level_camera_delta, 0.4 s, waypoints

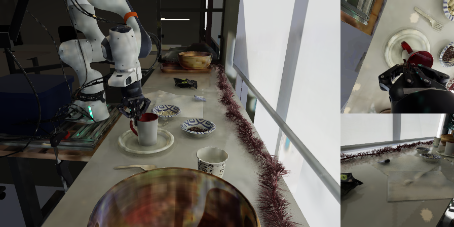R -127 380 864, 9 100 4, 91 -10 41, 6. Camera 477, 0 37 93, 100 0 0

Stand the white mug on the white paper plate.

R501498499500500500512
